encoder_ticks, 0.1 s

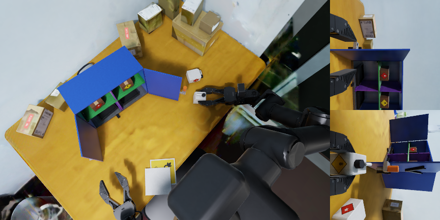R joints 49 -46 -10 -86 -44 -39 47, 297 -379 36, 73 64 -25, 66 -75 0, 42. L joints -35 70 -110 -112 15 -48 70, 328 193 120, 97 -26 -1, -26 -97 0, 60. Camera 163 26 1028, 21 -22 -95, -73 -69 0
2606,1523,1930,1071,1542,1605,2585,42,1649,2841,795,778,2224,1498,2843,60

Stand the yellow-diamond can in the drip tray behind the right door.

2688,1498,1879,988,1519,1630,2553,12,1649,2841,795,778,2224,1498,2843,60
